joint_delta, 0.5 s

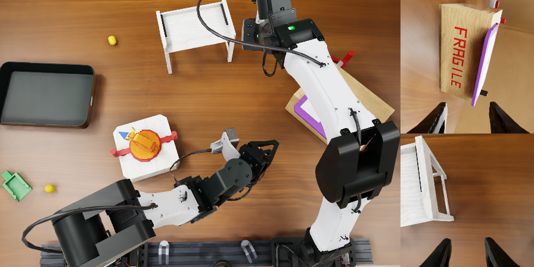R joints 16 115 102 -40 7 13, 510 -121 189, 59 6 -80, 1 -100 -7, 30. L joints -62 101 38 44 -11 -102, 234 -147 127, 58 -74 -33, 32 -17 93, 37. Camera 29 22 903, 30 0 -95, -1 -100 0

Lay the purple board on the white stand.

R533543516577496442499 L442697578732397578499
